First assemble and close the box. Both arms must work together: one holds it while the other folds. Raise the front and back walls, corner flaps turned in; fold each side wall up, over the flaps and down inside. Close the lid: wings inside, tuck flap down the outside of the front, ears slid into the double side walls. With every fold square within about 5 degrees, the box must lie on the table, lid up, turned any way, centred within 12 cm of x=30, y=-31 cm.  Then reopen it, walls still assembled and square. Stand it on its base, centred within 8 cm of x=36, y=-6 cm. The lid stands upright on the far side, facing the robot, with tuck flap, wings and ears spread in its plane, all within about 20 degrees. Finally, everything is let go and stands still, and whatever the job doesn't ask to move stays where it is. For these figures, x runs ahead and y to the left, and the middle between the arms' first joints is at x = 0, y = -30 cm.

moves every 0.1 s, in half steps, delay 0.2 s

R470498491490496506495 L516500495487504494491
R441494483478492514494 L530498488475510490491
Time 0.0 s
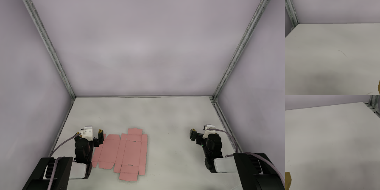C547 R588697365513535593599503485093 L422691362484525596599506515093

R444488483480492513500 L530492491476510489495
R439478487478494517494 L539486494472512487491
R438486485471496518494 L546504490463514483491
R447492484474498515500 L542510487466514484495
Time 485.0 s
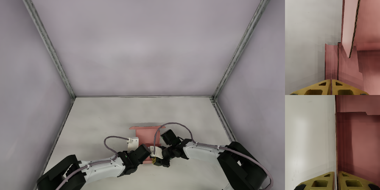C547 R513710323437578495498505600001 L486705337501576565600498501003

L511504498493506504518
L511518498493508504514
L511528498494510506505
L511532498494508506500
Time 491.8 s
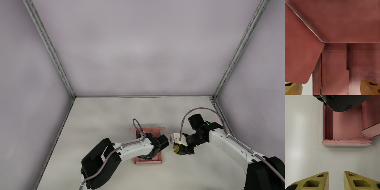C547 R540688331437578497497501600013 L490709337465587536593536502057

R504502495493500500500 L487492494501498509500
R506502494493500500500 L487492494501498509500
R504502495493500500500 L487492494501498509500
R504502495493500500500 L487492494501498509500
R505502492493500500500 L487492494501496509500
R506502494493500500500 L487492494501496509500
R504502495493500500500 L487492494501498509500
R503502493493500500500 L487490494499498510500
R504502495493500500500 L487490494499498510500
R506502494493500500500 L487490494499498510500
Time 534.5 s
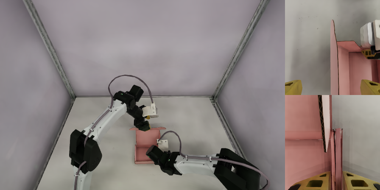C547 R524711336499577563600500502009 L508669359558582500503498400057

hold
hold
hold
R497498502
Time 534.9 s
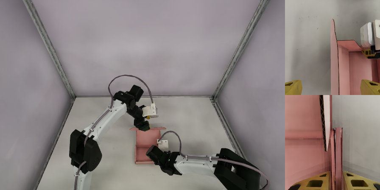C547 R524711336499578563600499502009 L508669359558582500503498400057

R497498502
R497498502
R497498502
R497498502
R497498502
R497498502
R497496502
R497496502
R497496502
R497496502
R497496502
R497496502
R497496502
R497496502
R497496502
R497498502
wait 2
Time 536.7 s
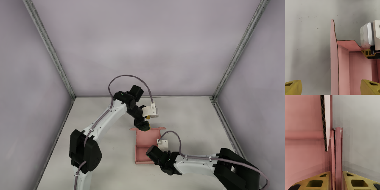C547 R524711336500578563600499502009 L508669359558582500503498400057

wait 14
R500500500501500502495
R500500500501500502495
R500500500500500500495
R500500500500500500495
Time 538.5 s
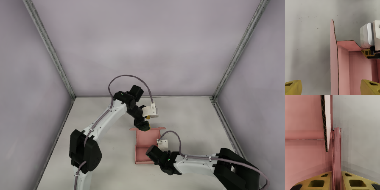C547 R524711336499578563600499502006 L508669359558582500503498400057

R500500500500500500495
R500500500500500500507
hold
hold
hold
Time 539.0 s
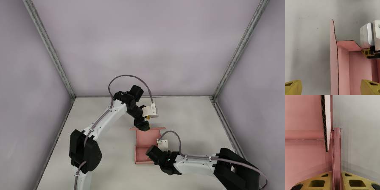C547 R524711336499578563600499502006 L508669359558582500503498400057

R500500500500500500514 L502512473498500504500
R497502499500500500507 L503522448498502508500
R499500498500500500505 L503530460500500512500
R497498499 L509506487512500511500
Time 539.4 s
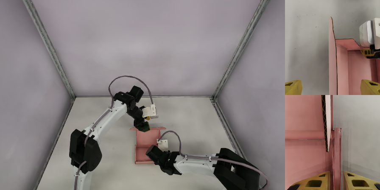C547 R524711336499578563600499502013 L507673357556583497503494400057

R499492498503500501500 L511494514520500513500
R499488498 L505502523517500520500
R501490497 L504500521515498516500
R502486496507500500500 L506508517511500517500
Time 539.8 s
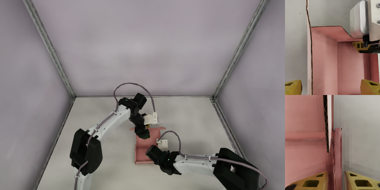C547 R524711337499578563600499502015 L507680353549587493502491400057

R504484495510502501500 L501518509506498520500
R504482495513502501500 L501518509505498518500
R503482493511502502500 L500512504503498515500
R506484491514500500500 L498506504502498511489
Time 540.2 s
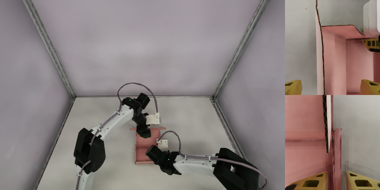C547 R524711337500578563600499502015 L508682356543590498502497400057

R507484488517500501500 L499504506504498507489
R509484487518500503500 L500502504503500505493
R509482487519502504500 L502500506503500505488
R508480490522502505500 L501500509502500503488
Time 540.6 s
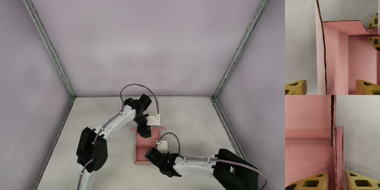C547 R523711336500575566600498503015 L508686356538592498503497400047

R507482493519502504500 L502496511504500502485
R506484494514502503500 L502488511504500502490
R508484497509502503500 L502484511506500501495
R507484496509502503500 L501486509
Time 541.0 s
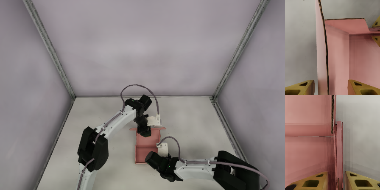C547 R523711334500571570600498503015 L508687356538593497503496400032

R507486496509502503500 L498490504
R508486495507502503500 L498492504
R508486495507502503500 L498492504
R508488495507502503500 L498492504
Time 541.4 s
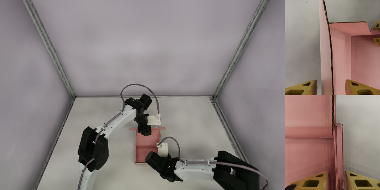C547 R523710335500570571600498502015 L508686357538592498503497400027

R508488495507502503500 L498492504
R508488495506500501500 L498492504
R508488495506500501500 L498492504
R508488495506500501500 L499492503
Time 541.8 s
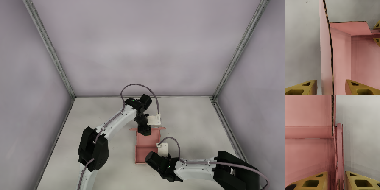C547 R523710335500570571600499502015 L508686357538593499503497400027

R508488495506500501500 L500496500
R508488495506500501500
R508488495506500501500
R508488495506500501500
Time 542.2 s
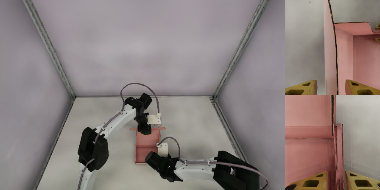C547 R523710334500570571600499502015 L508685358537593500503499400027

R505492497
R502496499
hold
hold
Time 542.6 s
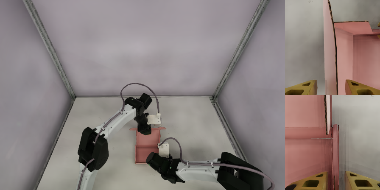C547 R524709334499569572600499502015 L508685358537593500503499400027

hold
R502500499502500499495 L502500499
R500500500502500499495 L502498499
R500500500500500500495 L502498499500500500492
R500500500500500500495 L502498499500500500492
